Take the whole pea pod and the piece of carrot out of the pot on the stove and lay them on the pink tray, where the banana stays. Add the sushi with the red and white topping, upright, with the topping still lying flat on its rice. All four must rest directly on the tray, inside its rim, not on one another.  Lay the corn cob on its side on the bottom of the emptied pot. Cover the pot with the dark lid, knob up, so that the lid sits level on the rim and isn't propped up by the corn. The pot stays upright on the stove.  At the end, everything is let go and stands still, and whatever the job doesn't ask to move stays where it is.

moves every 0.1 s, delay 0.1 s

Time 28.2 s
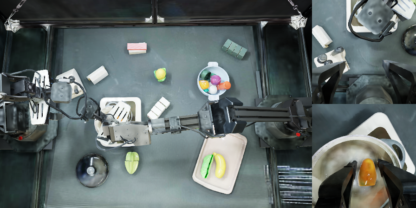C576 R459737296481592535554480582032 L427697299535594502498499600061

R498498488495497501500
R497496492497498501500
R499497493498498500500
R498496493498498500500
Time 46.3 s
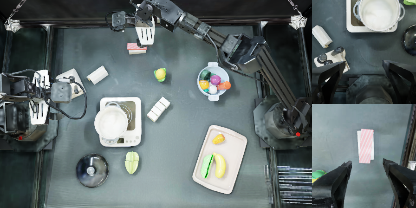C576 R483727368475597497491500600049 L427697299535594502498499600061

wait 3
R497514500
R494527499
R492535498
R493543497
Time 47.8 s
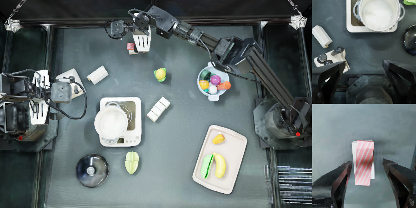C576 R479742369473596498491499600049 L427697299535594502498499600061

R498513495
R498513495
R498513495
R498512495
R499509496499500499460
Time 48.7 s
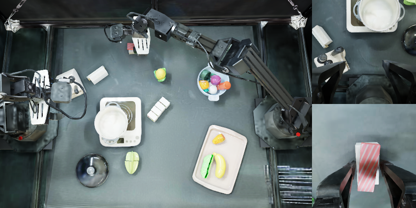C576 R478746368475597498490500599035 L427697299535594502498499600061

R501502500
R501492499
R502482499
R500465500
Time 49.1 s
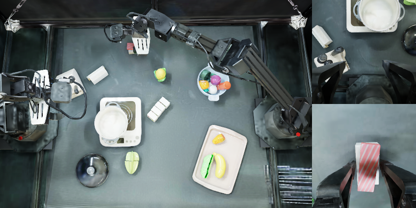C576 R478745368475597497490500599035 L427697299535594502498499600061

R498450502
R497447502
R499453502
R499468502
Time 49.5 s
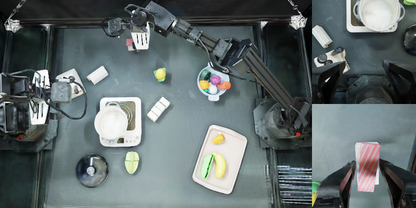C576 R479734367476597496490501599035 L427697299535594502498499600061

R499481502
R499488502
R499490502
R499491502
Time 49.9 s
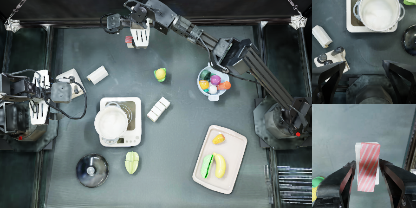C576 R478730367476597497490501599035 L427697299535594502498499600061

R499491502
R499493502
R500495501
R500498501
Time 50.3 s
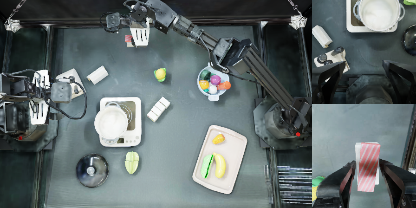C576 R478728368475597497490500599035 L427697299535594502498499600061

R500497501
R500498501
R500498500
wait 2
R501498500
R501498500
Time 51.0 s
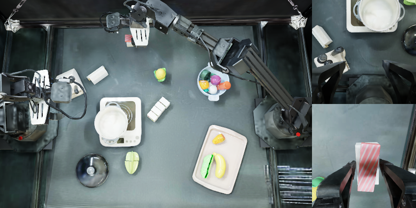C576 R478728368475597497490500600035 L427697299535594502498499600061

R500497500
R500497500
R500498500
hold
hold
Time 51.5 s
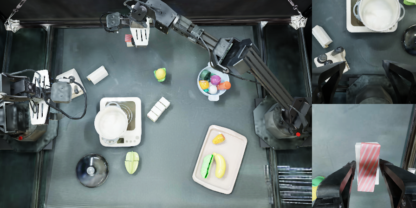C576 R478728368475597497490500600035 L427697299535594502498499600061

hold
R509496491500505500490
R517491481500511500490
R522488472501514500490
R523489466501514500490
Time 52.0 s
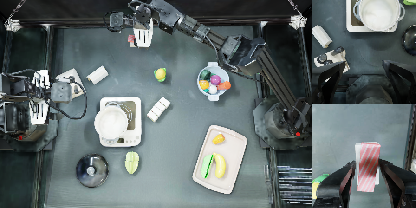C576 R482725365474597500500500600035 L427697299535594502498499600061

R522493467500512500490
R523495468500512499490
R525495469500514499490
R524496471500513499490
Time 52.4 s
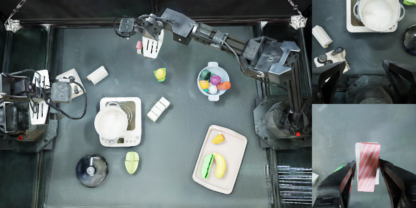C576 R491720354474596505518500598035 L427697299535594502498499600061

R523498470500513499490
R525501468500513498490
R524503470500512498490
R524504470500512498490
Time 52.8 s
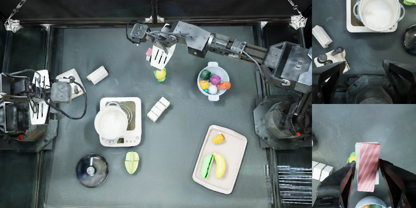C576 R499717344475596510536500593035 L427697299535594502498499600061

R526507469500514498490
R523508472500513498490
R523511471500512498490
R525514470500513498490
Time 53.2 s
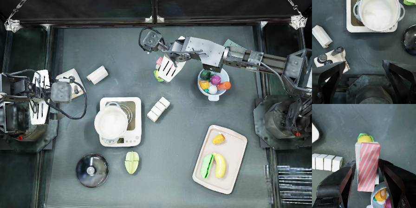C576 R508715334476596514553501585035 L427697299535594502498499600061

R524514471500512498490
R524517471500511497490
R526519470500513497490
R525519472500512496490
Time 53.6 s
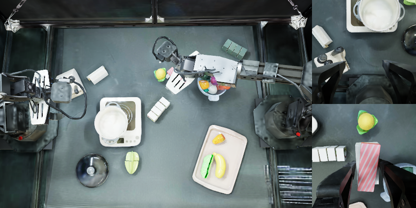C576 R515717326478596517565502576035 L427697299535594502498499600061

R525520471500511496490
R527521471500513496490
R525520473501512496490
R525520472501511496490
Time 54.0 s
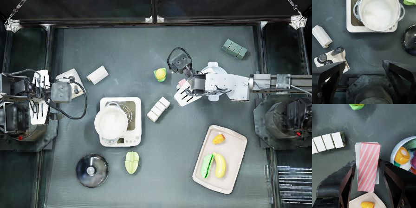C576 R525720314481596520580503560035 L427697299535594502498499600061

R527520471501512496490
R527519472500512496490
R528518472501512495490
R529518472501512495490
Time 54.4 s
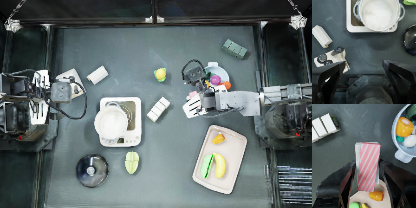C576 R533723304484596522589504545035 L427697299535594502498499600061

R528517474501511495490
R528516473501511495490
R530515472502513494490
R528515474502511494490
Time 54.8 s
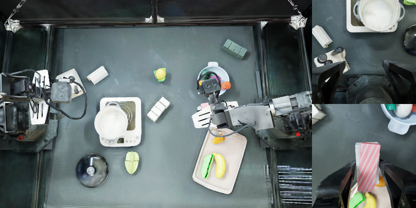C576 R542725294488597523596505527035 L427697299535594502498499600061

R529513474502511494490
R530513474502513495490
R529512475503512495490
R530512474503512494490
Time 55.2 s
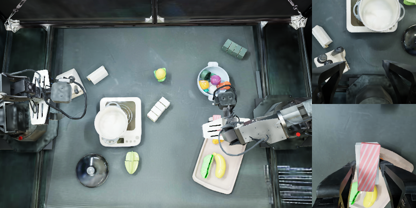C576 R551726284493597524599505510035 L427697299535594502498499600061

R531511473503513494490
R529510476503511494490
R528516477503511494490
R529522477503512494490
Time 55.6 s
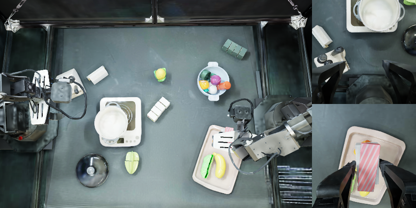C576 R559726275497597523600505494035 L427697299535594502498499600061

R525522482504509494490
R519528490505504494490
R513532497505502495490
R511533501505501495490
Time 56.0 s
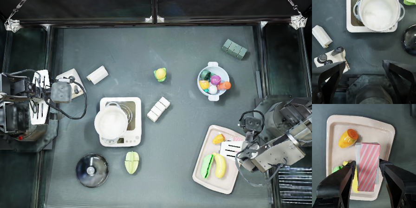C576 R566731266500598522598504480035 L427697299535594502498499600061

R510527503505501494490
R509524505505500494490
R507523505505499495490
R507523506505499495490
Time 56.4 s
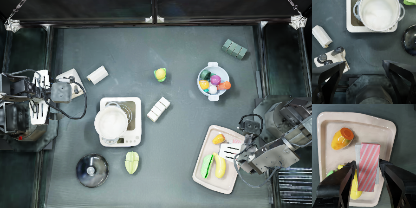C576 R566737265501598521598504478035 L427697299535594502498499600061

R508522507505498495490
R508520507505498494490
R508520507505499495490
R508520507505499495490
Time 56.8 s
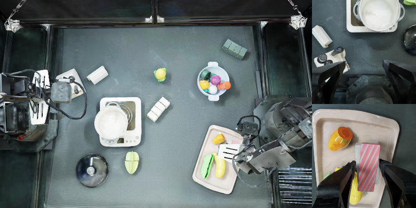C576 R566740265501598521598504478035 L427697299535594502498499600061

R508518508506499495490
R508515508506499495490
R509513508506498494490
R509512508505498494490
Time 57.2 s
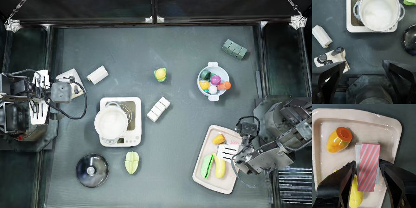C576 R566742265501598521597504478035 L427697299535594502498499600061

R509512507505498495490
R509511508505498495490
R507508506504498496490
R504505503502499497490
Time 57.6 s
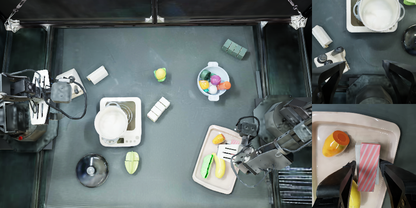C576 R567744266503597524598502479035 L427697299535594502498499600061

R502503502
R502501501
hold
hold
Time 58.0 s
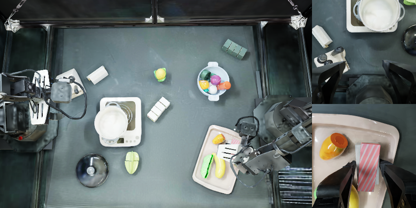C576 R568745267505596526598500480035 L427697299535594502498499600061

hold
hold
R500500500500500500514
R499500500500500501508
R500500500500500500506
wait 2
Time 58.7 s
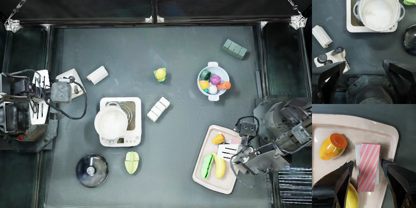C576 R568745267505596526598500480043 L427697299535594502498499600061

hold
R499485498
R499470496
R488458501503498502517
R479455509505496502517
R471468519508494502510
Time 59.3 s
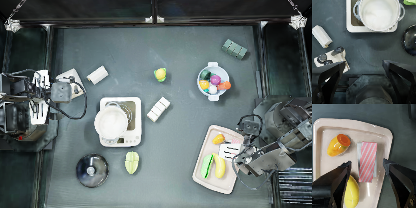C576 R567736268506595529598500481054 L427697299535594502498499600061

R467482526510493503500
R466491530511493503500
R475495521508495502500
R474495521508495502500
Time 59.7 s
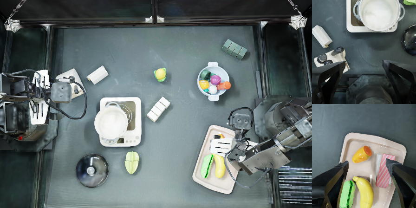C576 R558730276501591541599503490060 L427697299535594502498499600061

R470496524510494502500
R466496530511494502500
R474496522508495501500
R473495522508495502500
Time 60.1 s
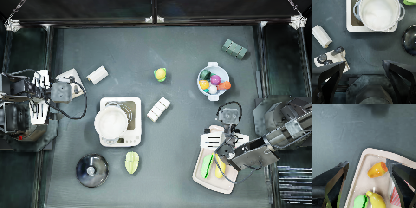C576 R550730285498586551600504497060 L427697299535594502498499600061

R469495524509494502500
R465495529511493502500
R474495522508495502500
R473495522508494502500
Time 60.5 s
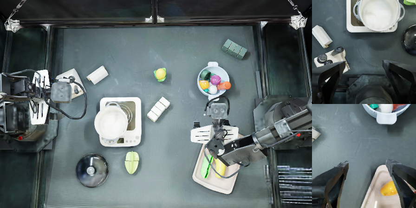C576 R541729293493580560600504505060 L427697299535594502498499600061

R469495525509493503500
R465495530511492503500
R473495522508495503500
R473494522508494502500
